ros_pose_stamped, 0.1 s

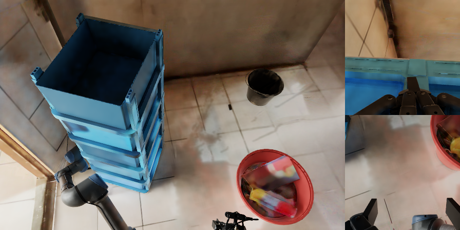R 257 -250 581, 47 2 -88, 3 -100 -1, 88. L 794 655 227, 90 -40 -16, 16 -3 99, 0. Camera 3 4 1845, 54 8 -84, 19 -98 3
right_pose: {position: {x: 0.2567, y: -0.2499, z: 0.5809}, orientation: {x: -0.970, y: -0.013, z: -0.241, w: 0.008}}
right_gripper: {position: 0.0876}
left_pose: {position: {x: 0.7945, y: 0.6552, z: 0.2274}, orientation: {x: 0.630, y: 0.426, z: 0.347, w: 0.549}}
left_gripper: {position: 0.0000}

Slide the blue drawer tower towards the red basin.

left_pose: {position: {x: 0.8195, y: 0.6397, z: 0.2221}, orientation: {x: 0.631, y: 0.411, z: 0.326, w: 0.571}}
